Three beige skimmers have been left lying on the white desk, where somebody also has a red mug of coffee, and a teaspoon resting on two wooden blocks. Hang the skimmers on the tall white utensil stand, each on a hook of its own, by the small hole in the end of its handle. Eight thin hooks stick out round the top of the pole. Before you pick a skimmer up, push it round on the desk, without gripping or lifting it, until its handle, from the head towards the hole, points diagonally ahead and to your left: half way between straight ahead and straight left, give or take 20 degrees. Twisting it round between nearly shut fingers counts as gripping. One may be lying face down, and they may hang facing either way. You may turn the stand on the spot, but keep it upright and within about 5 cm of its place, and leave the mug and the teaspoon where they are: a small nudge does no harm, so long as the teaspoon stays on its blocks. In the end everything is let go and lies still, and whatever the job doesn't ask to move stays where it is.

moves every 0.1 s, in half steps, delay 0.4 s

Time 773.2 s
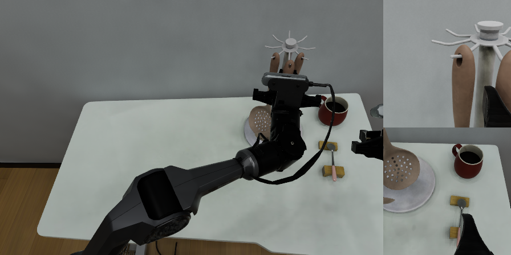C556 R577636325505566575600499494037 L538626366525506597597501475024

hold
L498498502500498500490
L501500508
L503502514
L503504518
L503506520
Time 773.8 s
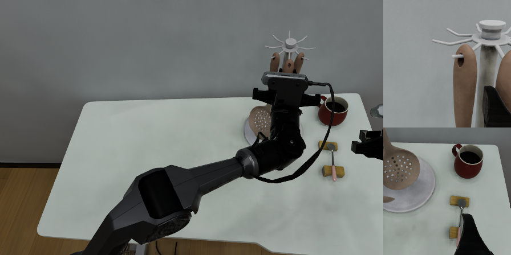C556 R577636325505566575600499494037 L538626367525506597597501475024

L503504512
L502502506
hold
hold
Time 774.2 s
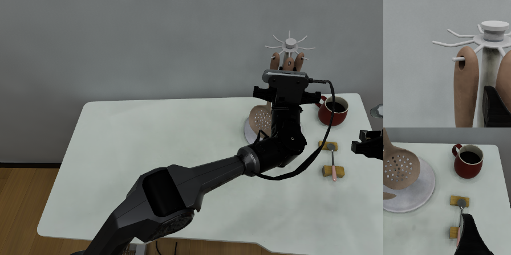C556 R577636325505566575600499494037 L538626369524506597597501476024

hold
hold
L500500502506500498490
L502500502510500497490
